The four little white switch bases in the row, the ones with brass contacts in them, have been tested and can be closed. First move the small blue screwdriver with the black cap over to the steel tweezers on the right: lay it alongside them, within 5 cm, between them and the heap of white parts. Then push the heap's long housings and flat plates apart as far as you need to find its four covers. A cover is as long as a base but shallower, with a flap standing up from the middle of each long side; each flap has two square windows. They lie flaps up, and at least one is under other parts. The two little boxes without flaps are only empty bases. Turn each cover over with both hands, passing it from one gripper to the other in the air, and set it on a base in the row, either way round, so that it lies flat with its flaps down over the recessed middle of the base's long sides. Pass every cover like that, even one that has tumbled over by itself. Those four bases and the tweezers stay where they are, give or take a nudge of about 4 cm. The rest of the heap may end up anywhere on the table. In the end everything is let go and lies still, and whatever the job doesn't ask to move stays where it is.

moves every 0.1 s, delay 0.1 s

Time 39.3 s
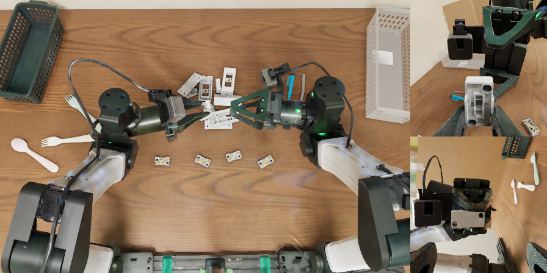C571 R513669325400504509505598520072 L500669325597503522521515403021

R495499505493497502500 L501516485493510498500
R496500505493497502500 L501515487494509499500
R496501505493497501500 L502515489494508500500
R495502504492497501500 L502513490495507499500
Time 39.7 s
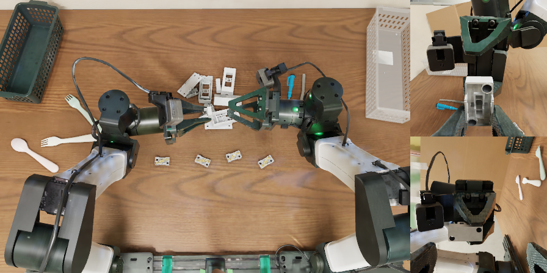C571 R511669325400502506503599517072 L501668321599500513513514402021

R496501504494497501500 L502512492496506499500
R497501505495498501500 L502514495494504500500
R498501506496499500500 L501515497494502501500
R498502506496499500500 L500514498495501501500
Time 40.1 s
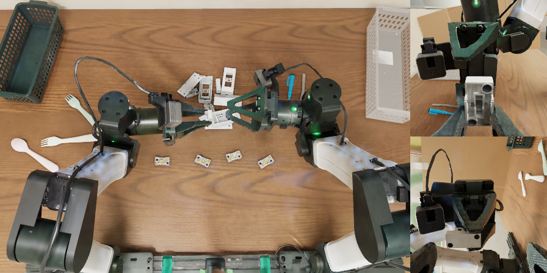C571 R511669324400501505502599513072 L502668319600499507507514401021

R498501506 L500514499496500501500
R499501506 L500514500496500501500
R499500505 L500514500496500501500
R499500503 L500513500496500501500
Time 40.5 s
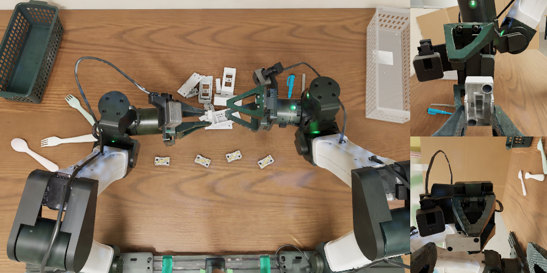C571 R510669325400501504502599510072 L502668319600499506506513401021

R500500502 L500510499
L500507498
L499505498
L500504498
